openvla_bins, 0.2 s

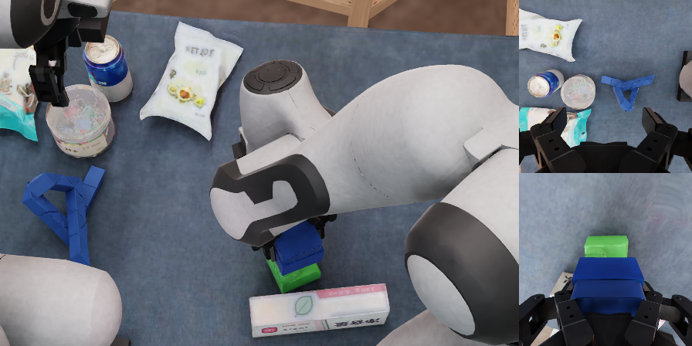R 49 100 1224, 10 64 76, 92 -34 16, 61. L -248 -131 1099, 0 46 89, -8 88 -46, 85. Camera 1238, 0 -44 -90

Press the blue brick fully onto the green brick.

128 130 131 128 127 126 63 128 128 128 128 128 128 255
